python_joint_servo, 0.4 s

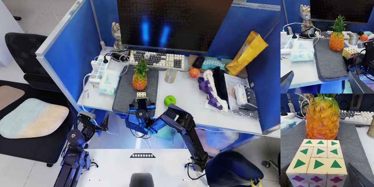R joints 54 125 51 62 50 8, 383 0 51, 98 6 -19, 7 -100 2, 87. L joints -11 1 3 -4 13 -4, 232 224 164, 92 -39 -7, -38 -92 10, 88. Camera -116 19 902, 54 -1 -84, 0 -100 1
right.servo_j([0.949, 2.182, 0.887, 1.077, 0.871, 0.142])
right.gripper.move(0.087)
left.servo_j([-0.188, 0.025, 0.058, -0.067, 0.223, -0.062])
left.gripper.move(0.088)

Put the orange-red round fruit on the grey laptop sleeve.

right.servo_j([0.993, 2.113, 0.833, 1.063, 0.917, 0.154])
right.gripper.move(0.088)
